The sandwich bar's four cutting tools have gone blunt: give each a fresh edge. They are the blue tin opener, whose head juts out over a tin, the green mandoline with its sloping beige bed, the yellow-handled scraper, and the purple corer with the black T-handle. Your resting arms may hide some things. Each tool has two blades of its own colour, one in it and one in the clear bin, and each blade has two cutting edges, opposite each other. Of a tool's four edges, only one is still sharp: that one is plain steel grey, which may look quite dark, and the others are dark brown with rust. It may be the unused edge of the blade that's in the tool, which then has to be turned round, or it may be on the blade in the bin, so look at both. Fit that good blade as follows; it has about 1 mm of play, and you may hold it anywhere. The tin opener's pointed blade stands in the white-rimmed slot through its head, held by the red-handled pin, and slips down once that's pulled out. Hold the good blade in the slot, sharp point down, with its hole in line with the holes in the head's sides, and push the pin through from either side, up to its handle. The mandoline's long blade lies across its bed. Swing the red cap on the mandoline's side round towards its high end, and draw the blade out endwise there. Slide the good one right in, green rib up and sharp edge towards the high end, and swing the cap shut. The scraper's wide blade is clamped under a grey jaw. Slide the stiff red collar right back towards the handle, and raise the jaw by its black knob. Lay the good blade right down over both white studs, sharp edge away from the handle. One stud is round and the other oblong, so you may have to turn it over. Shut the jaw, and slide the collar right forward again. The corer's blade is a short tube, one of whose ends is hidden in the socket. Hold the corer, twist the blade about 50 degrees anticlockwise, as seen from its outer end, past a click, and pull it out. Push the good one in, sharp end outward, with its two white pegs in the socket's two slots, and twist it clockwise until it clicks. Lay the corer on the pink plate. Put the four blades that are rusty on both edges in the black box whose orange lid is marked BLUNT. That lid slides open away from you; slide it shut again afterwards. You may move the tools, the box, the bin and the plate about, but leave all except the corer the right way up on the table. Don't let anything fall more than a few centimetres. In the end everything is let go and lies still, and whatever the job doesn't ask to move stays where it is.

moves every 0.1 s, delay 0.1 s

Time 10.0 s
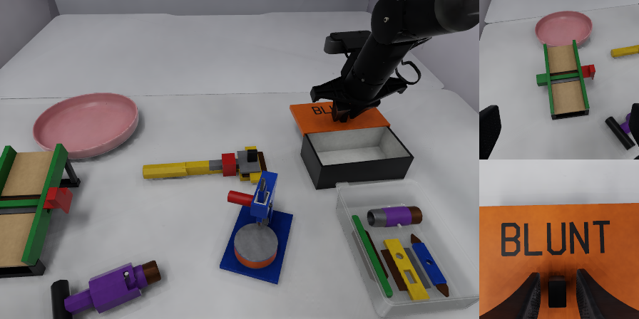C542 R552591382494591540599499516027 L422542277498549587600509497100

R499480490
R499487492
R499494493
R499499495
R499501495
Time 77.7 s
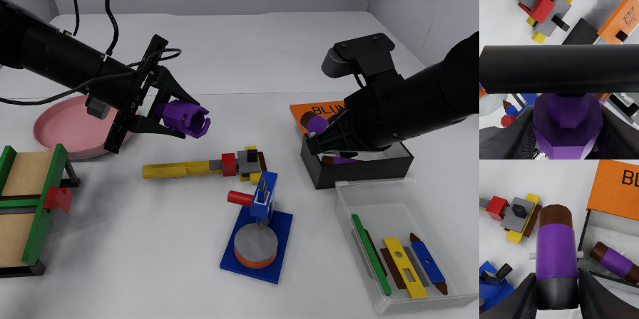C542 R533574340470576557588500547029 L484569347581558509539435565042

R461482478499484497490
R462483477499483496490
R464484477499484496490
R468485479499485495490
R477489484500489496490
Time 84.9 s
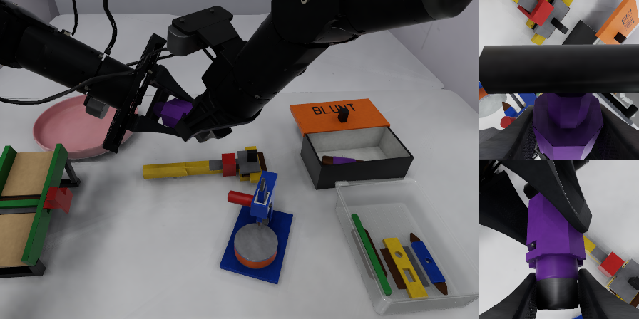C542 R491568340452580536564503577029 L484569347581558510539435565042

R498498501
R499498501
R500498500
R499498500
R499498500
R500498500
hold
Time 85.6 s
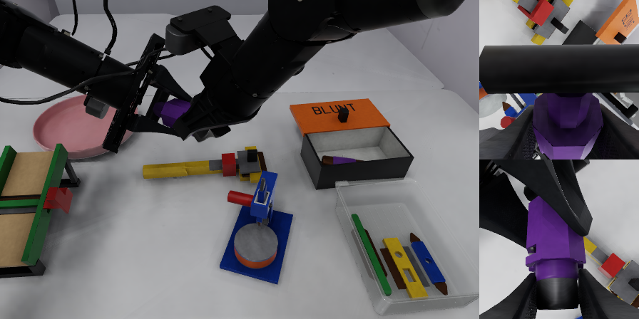C542 R490568340452580536563504577029 L484569347581558510539435565042

hold
hold
hold
R500499500497501503490
R499499500493502506490
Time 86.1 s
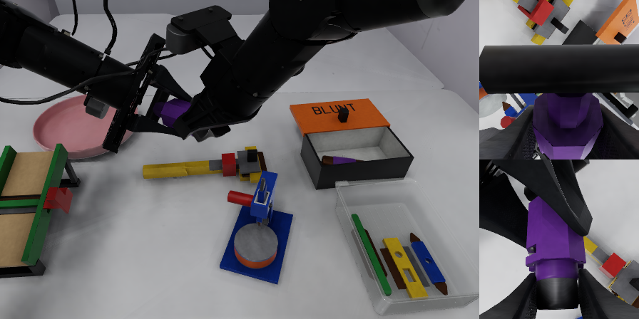C542 R490568340451580535564505577029 L484569347581558510539435565042

R499498500489502510490
R499498500486503512490
R499498500483503514490
R498498499482503515490
R498498499482503516490
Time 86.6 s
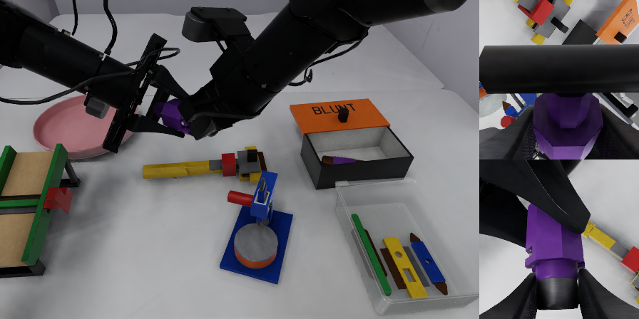C542 R490568339441578523564528571029 L484569347581558510539435565042

R498498499482503516490
R498498500481503516490
R498497500481504517490
R498497500481504517490
R498497500481504517490
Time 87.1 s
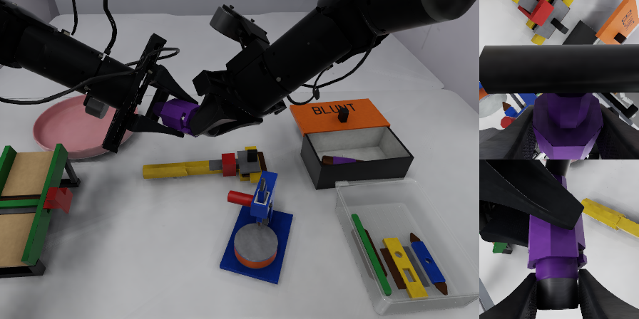C542 R489568339428569508559555559029 L484569347580558510539435565042

R499497500481504516490
R499497500482504516490
R499497500485503514490
R500497500487503512490
R500500500500500500490 L501500498
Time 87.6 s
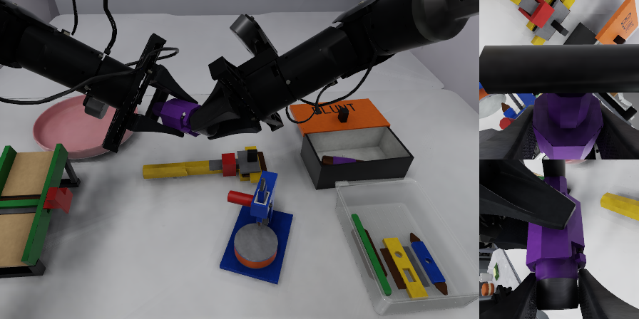C542 R488568339416554497548577542029 L483569348580559511538436566042

R500500500500500500490 L501499498
L501498498
L501498499
L501499498
R500499501498502501516 L501499498
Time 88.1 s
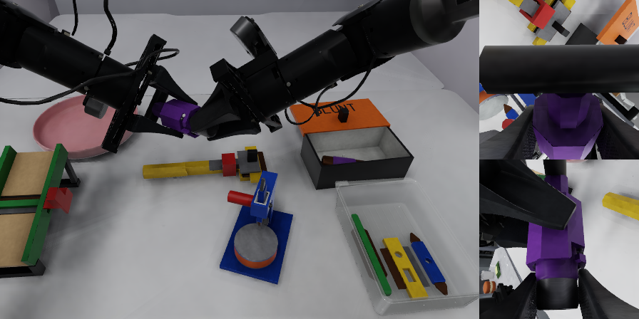C542 R488568339415553496547577543029 L483569348580559511539435565042

R500499501498502501516
R500499501498501501513
hold
hold
hold
hold
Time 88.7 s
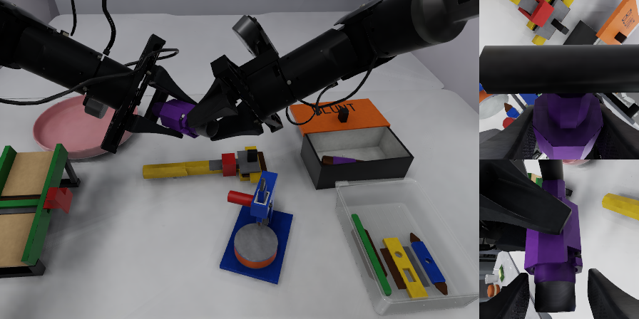C542 R488568340415553497547578540044 L483569347580558510540434564042

R507496499
R515492499
R521488499
R524487497 L499500502
R516492492500497499500 L496500506
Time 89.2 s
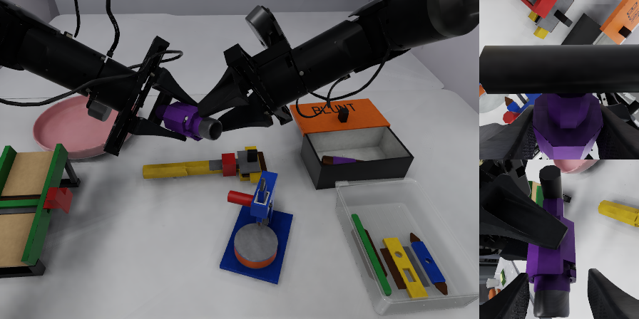C542 R493564342414551500547579540044 L485569345581558507540436565042

R508499489499496498500 L494500508501497501490
R503503487498496498500 L489499513499493501490
R501505487498496498500 L483499517497490501490
R501504488498496498500 L476499523494485500490
R501504487498496498500 L471498527492481500490
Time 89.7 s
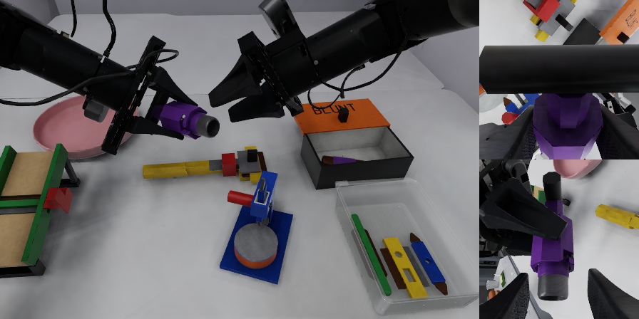C542 R496562343414551501547578541044 L483569347581558510536438569042

R501504489498497498500 L468500530491479500490
R500503492 L466501532490478500490
R500502496 L465503533490477500490
L465505533489477501490
L465509532488477501490
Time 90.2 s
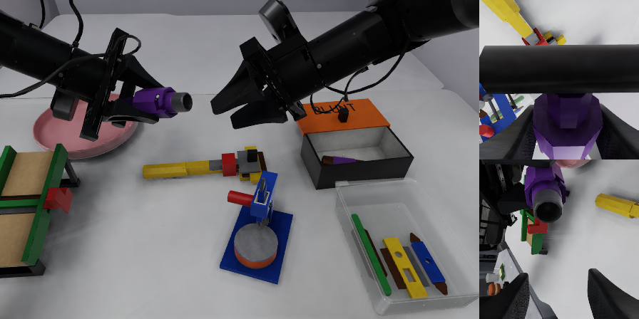C542 R497563340415553498548578540044 L472569356577559522516448584042

L464511532488477501490
L464512531488477501490
L464513531488477500490
L464514532488477500490
L463515532489477501490
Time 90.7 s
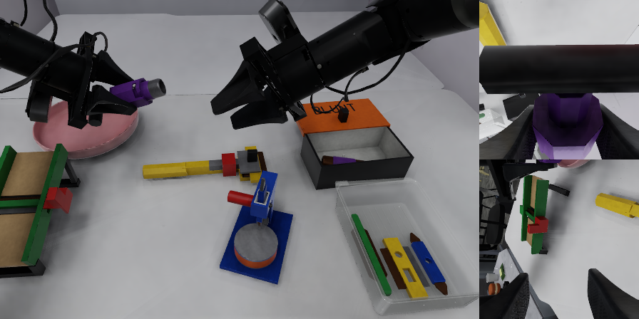C542 R497563340415553498548578540044 L457573368568565535486465593042

L462516532489477501490
L462517532489477501490
L462518531489477501490
L462519531488477501490
L462519531489476501490
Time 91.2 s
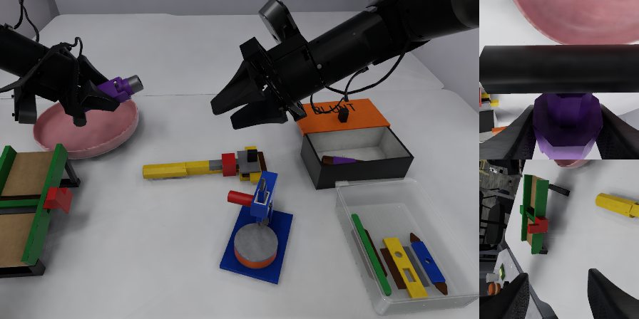C542 R497563340415553498548578540044 L444579378556572541458481589042

L464519530489477501490
L472514522493483501490
L475513520495486501490
L478511518496488501490
L480511517496488501490
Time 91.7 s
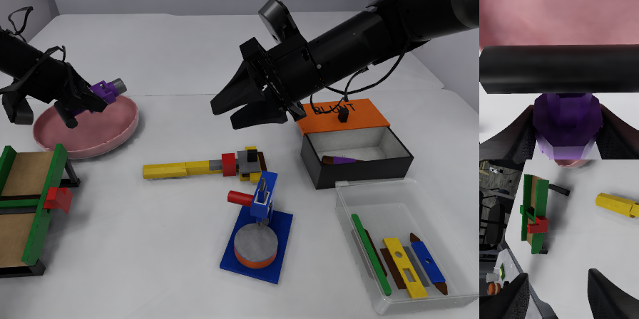C542 R496563340415553498547578540044 L433586386546578543438494578042

L482510515496490501490
L486507511498493501490
L487505509498494501490
L488505509499495501490
L488505509499495501490
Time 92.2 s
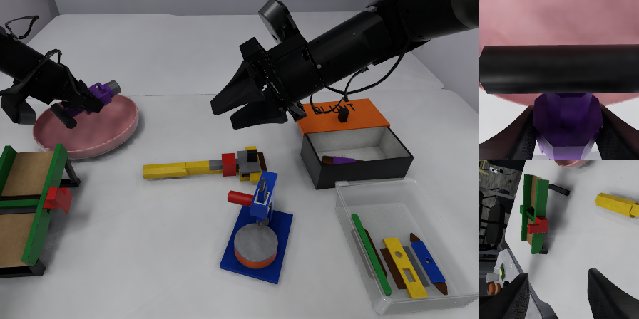C542 R496563340415553498547578540044 L429589390542580544430497571042

L488506508499495501490
L489506508498495501490
L490505508499495501490
L491503506499497501490
L493501504
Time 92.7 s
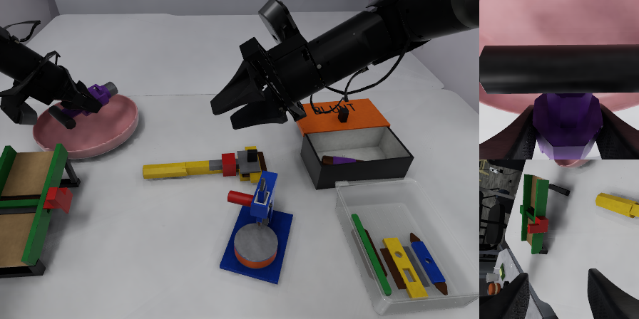C542 R496563340415553498547578540044 L427592392539581544426500567042

L494500504
L495500504
L495500504
L494501503
L495501502
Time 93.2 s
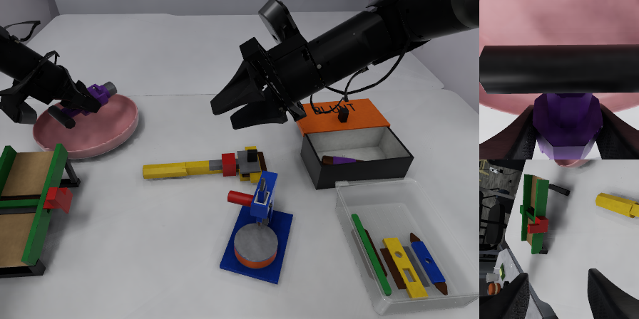C542 R496563340415553498547578540044 L426592392539581543426500567042

L497500502
hold
hold
hold
hold
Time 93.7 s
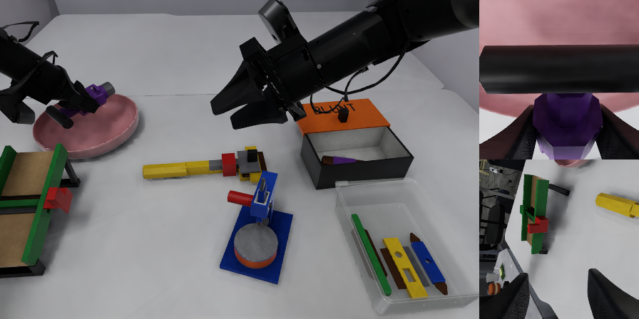C542 R496563340415553498547578540044 L425592392538581543426499567042

L500502500
L500504500
L501507500
L501508500
L501507501
L501509501
L502510501
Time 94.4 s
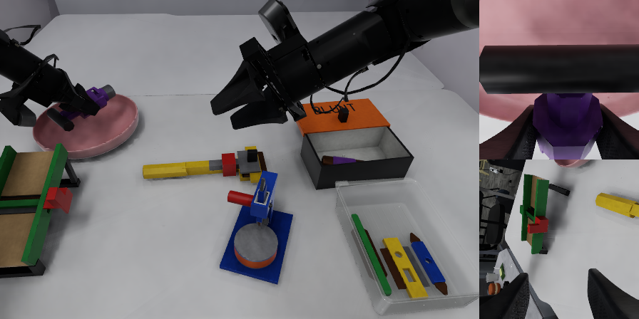C542 R496563340415553498547578540044 L425594392538582543426500567042

L502509500
L502510500
L503511500
L503510500
L503510500
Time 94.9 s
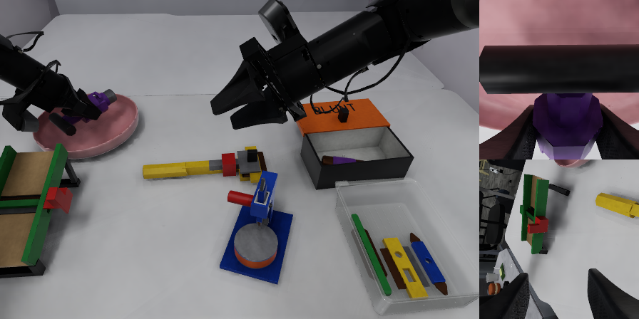C542 R496563340415553498547578540044 L425597393538582543425500567042

L503511500
L503509500
L503510500
L503511500
L503510500
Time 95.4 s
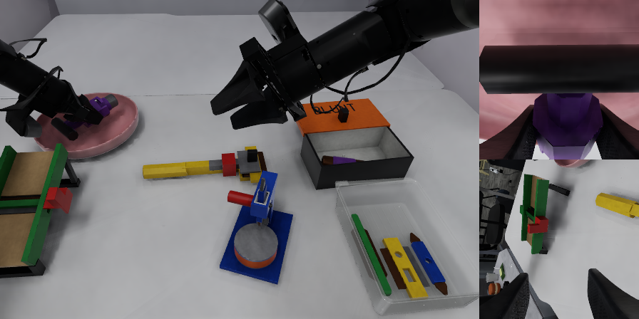C542 R496563340415553498547578540044 L425599393538582543425500566042

L503510500
L503510500501500500490
L503509500
L503508499
L503508499
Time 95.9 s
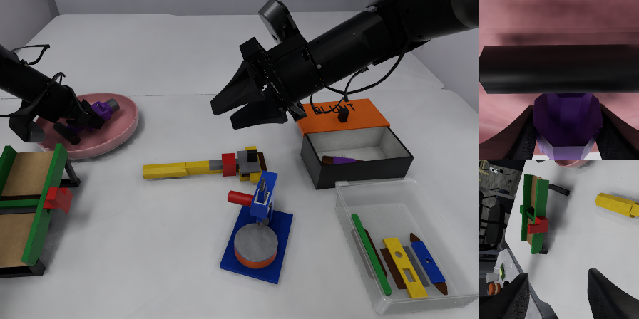C542 R496563340415553498547578540044 L425602393538581544425499566042

L503508499
L503508498
L503508498
L503508498
L503508498
L503508498
L503508498
L502507497
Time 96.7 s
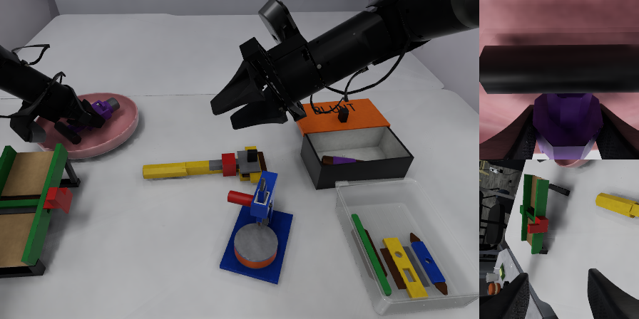C542 R496563340415553498547578540044 L425602394538581545425498566042

L502507497
L502507497
L500500500500500500490
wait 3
R500500503503497499500 L500501500500500500519
R501501505506494498500 L500501500500500500519
R502502509511489496500 L495494496500500500516
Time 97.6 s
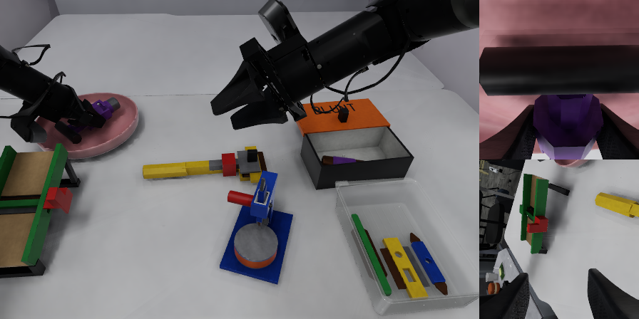C542 R497563340415553497548578542044 L425603394538580546425498566050

R503505512515486495500 L490484493
R504510514517484494500 L491473490501501501500
R505513514517483494500 L493464488502503501500
R504515514518482493500 L505460487502507502500
R504516514518482493500 L517461484502512504500
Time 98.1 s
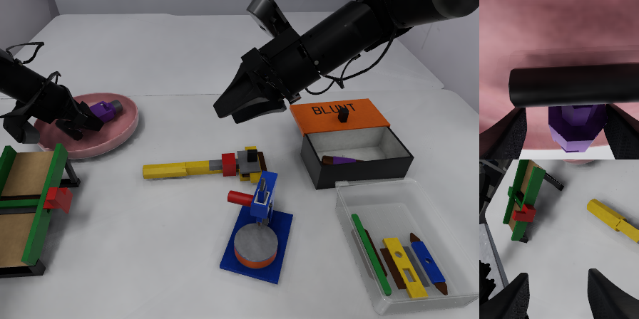C542 R497566344420560492542564565044 L425599390538581545426498567059

R504517514517483493500 L528468482500516505500
R504518514516483494500 L537474480500519506500
R503515510512487495500 L531481484500515505500
R503516510513487496500 L530485482499515506485
R503517511514486495500 L530487479498516507485
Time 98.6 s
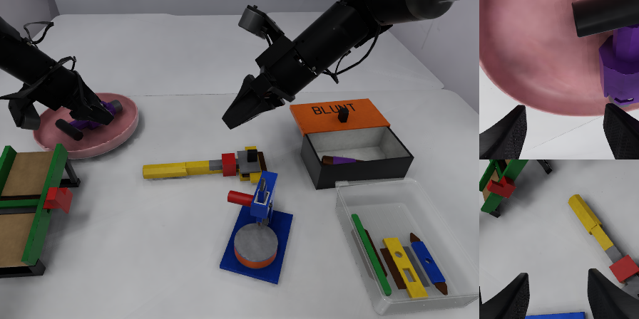C542 R499572349427568489530545584044 L436591384541584536441494580056

R502515510512488496500 L524488482499513506492
R502517511512488495500 L525490478498514506500
R502520512513487495500 L526491475498515507500
R502517511512489496500 L520492478498513506500
R502520512513488496500 L521494475497514507500
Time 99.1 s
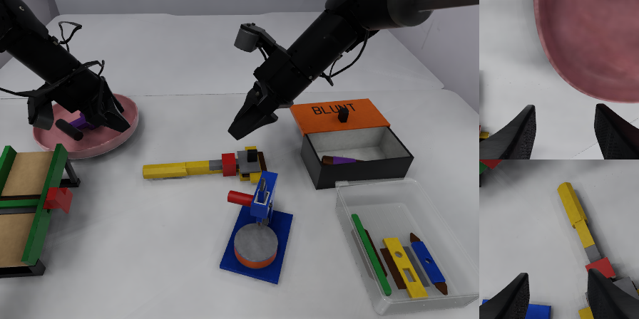C542 R501579352434574489517530594044 L448590375540588525458493591045

R502521515514488496500 L520497473497515507500
R502519515513490496500 L516497476497513507500
R502519515512491496500 L514498477497512506500
R501518514511491496500 L511497479497510505500
R501517513511492497500 L509497481497509505500
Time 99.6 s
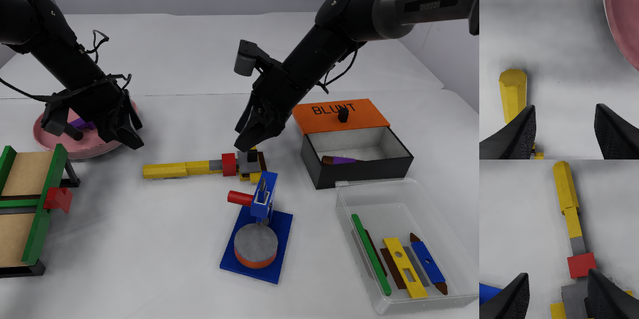C542 R502585355439578489504517598044 L456592367536592514475495597045

R500515511509493498500 L507497484498507504500
R500511510507496498500 L503495489499505503500
R500509509506497499500 L502494491500504503500
R500508509506497499500 L501493493500504502500
R500508509506497499500 L501494493500504502500
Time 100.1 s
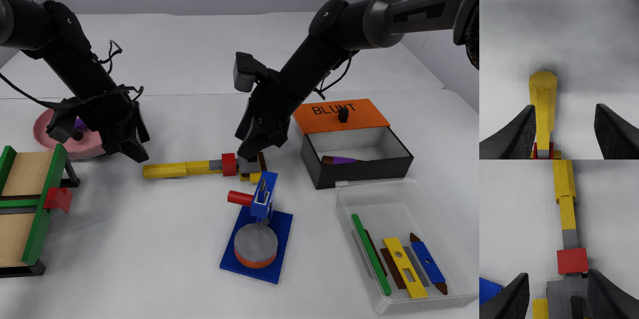C542 R502591357442581491495508600044 L460595360533594507484498599045

R500509509505497499500 L501494493499503502500
R500509508505497499500 L501494492499503502500
R500509508505498499500 L501494492499503502500
R499506508504499499500 L500493494500503502500
R499505507503499499500 L499492497
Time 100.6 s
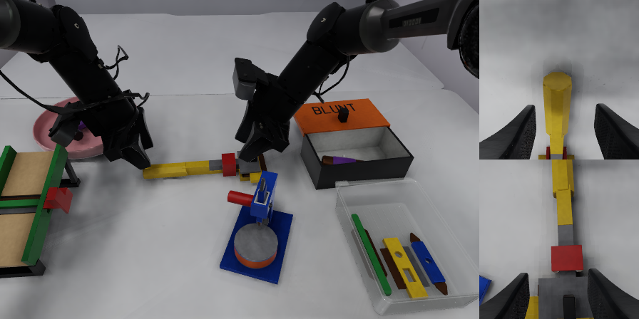C542 R503593358443582492491503600044 L461596357531595504488500599045

R499504505 L498491499
R499502506 L497491500
R499502505 L497491501
R499502505 L498492501
R500502504 L498495501
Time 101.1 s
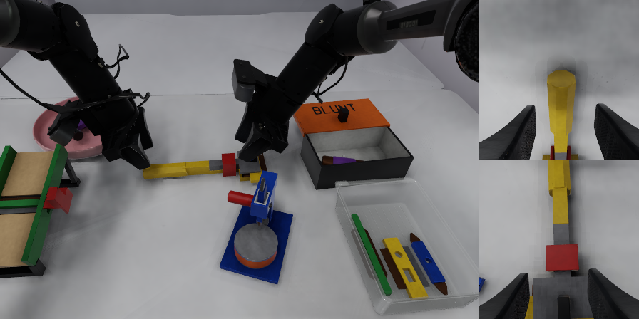C542 R503594359444582493490502599044 L461595356530595504490499599045

R500501503 L499497501
L499498502
L499498502
L499499502
L500499502
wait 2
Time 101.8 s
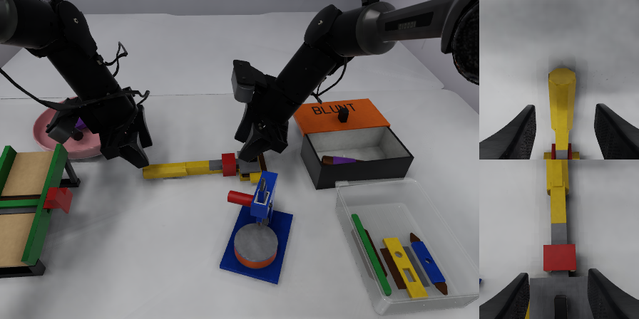C542 R502594360444583493490501599044 L461594356530595504490499600045

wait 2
R496505500 L501506500
R492510500 L503512499
R487516499501500500500 L505520500
R483519498 L507527498499499500500
R483518498 L509530497
R484517498 L510529496
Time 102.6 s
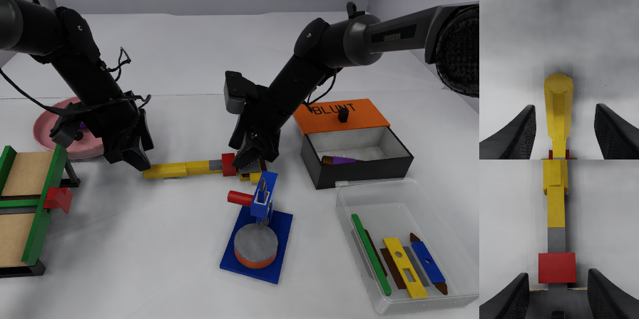C542 R499600359445583494489500599044 L461598357530595504490499599045

R488512499 L509523497
R491507500 L507518497
R494502500 L505513497
R496500500 L504510497
R497500500 L504509496
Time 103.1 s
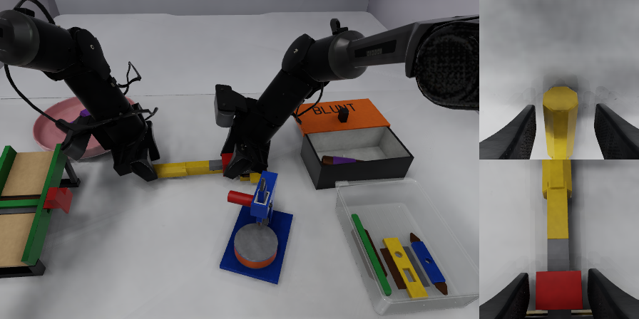C542 R496604359445583494489500599044 L463603357530595504490499599045

R498500500 L504508496
R498499500 L504508496
R498499500 L504508496
L503507496499500499460
L502504498499500500460
L501502499500500500471
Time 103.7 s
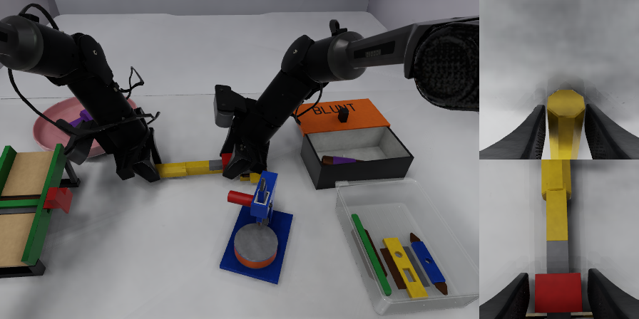C542 R495604359445583494489500599044 L464605356530595503490500599027

L500501500500500500476
L500501500500500500476
L500501500500500500476
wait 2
R500500500500500500476
R500500500500500500476
R500500500500500500488
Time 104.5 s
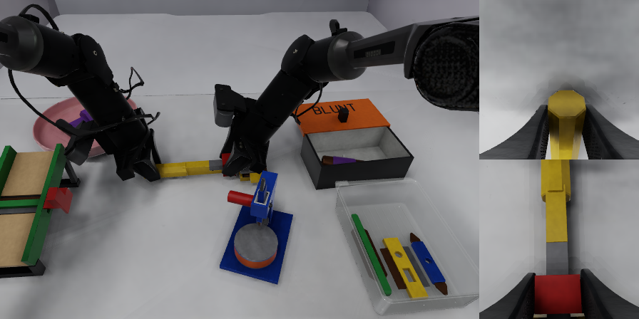C542 R495604359444583494490500599031 L464605356530595503490500599025

R500500500500500500491
R500500500500500500491
R500500500500500500491
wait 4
R494500499
R488500498
R478499497
R471499496
R467499496
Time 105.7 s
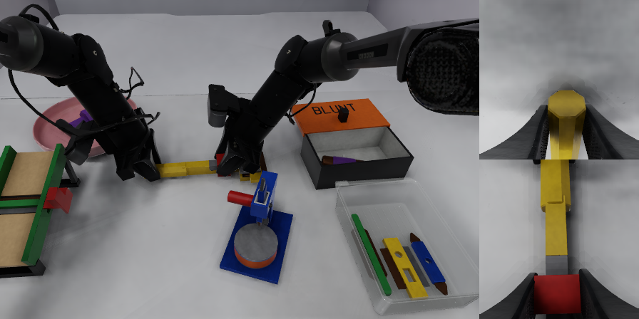C542 R492604359444583494490500599030 L464605356530595504490500599025

R467499496500500501490
R472499496
R477499497
R485499497
R491500498
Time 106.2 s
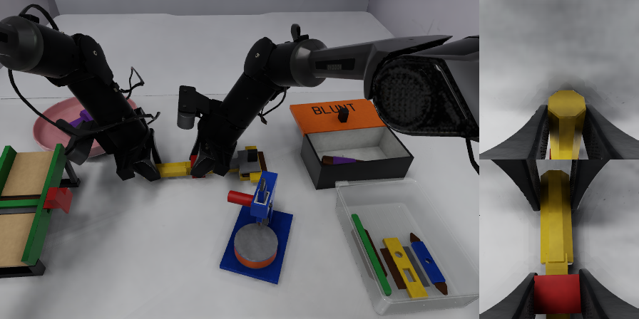C542 R481604358444583494490500599030 L464605356530595504490499599025

R496500499
R497500499
R497500498
R497500498
R498500499
R498500499
R498500499
R498500499
R498499499500500500514
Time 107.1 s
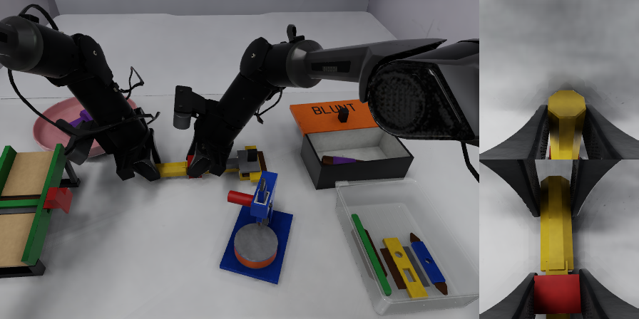C542 R480604358444583494490500599030 L464605357530595504490499599025

R498500499500500500514
R499500499500500500510
R503500502
R506501504
R505501503
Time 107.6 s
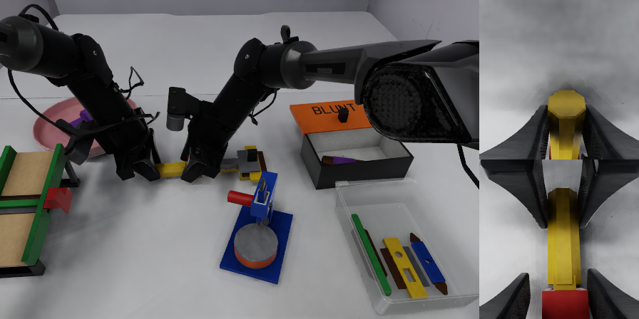C542 R477604356444582494489500599043 L464605357530595504490499599025

R505501503
R504501502
R503501501
R502501500
R507494500
R513487501
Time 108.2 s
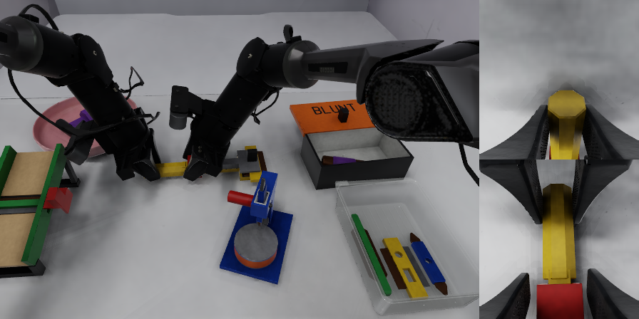C542 R478604357444582494490500599043 L464605357530595504490499599025

R523478502502500498500
R530470502504500497500
R525476500503499497500
R529481500504499496500
R534485499505498495500
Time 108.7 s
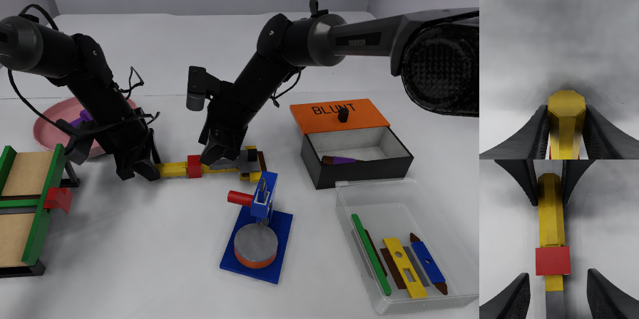C542 R487596359445583499493497600043 L464605357530595504490499599025

R536487499505498494500
R536491501506498494483
R532495502506499495483
R528499502506499495491
R524500502505499496500
